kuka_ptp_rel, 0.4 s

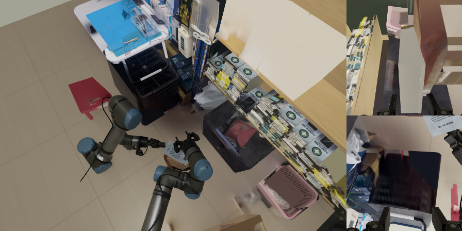R joints -51 -90 -94 -40 117 141, 501 -1 463, 20 73 -65, -98 11 -19, 57. L joints -83 -137 -146 105 40 88, 431 98 175, 72 -70 0, 0 0 -100, 40. Camera 249 -277 1462, 26 36 -90, 82 -57 0

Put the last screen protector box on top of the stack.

R: PTP_REL {A1 -0.59, A2 6.13, A3 -3.66, A4 -12.84, A5 14.02, A6 6.37}
R: GRIP(57.1)
L: GRIP(39.0)
